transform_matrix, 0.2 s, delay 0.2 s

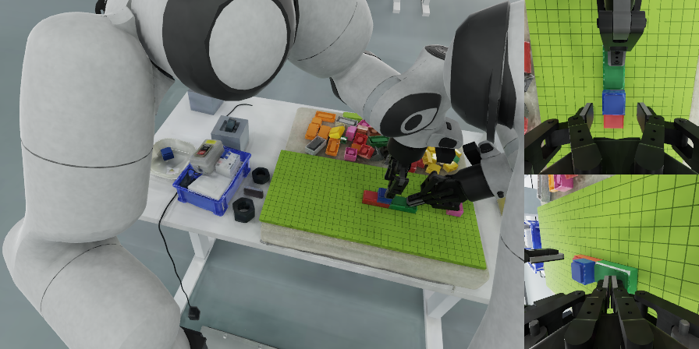R 464 -222 44, -1 72 -69, 2 -69 -72, 1. L 464 -153 81, 0 0 -100, -100 -3 0, 50. Camera -115 2 679, 65 18 -74, 26 -96 0
right matrix: 1.000 0.017 -0.007 0.464 0.017 -0.690 0.724 -0.222 0.008 -0.724 -0.690 0.044; gripper: 0.001
left matrix: 0.029 -1.000 0.004 0.464 -1.000 -0.029 -0.005 -0.153 0.005 -0.004 -1.000 0.081; gripper: 0.050

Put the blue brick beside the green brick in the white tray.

right matrix: 1.000 0.008 -0.013 0.463 0.015 -0.706 0.708 -0.223 -0.003 -0.708 -0.706 0.033; gripper: 0.000
left matrix: 0.027 -1.000 -0.002 0.463 -1.000 -0.027 -0.003 -0.153 0.003 0.002 -1.000 0.081
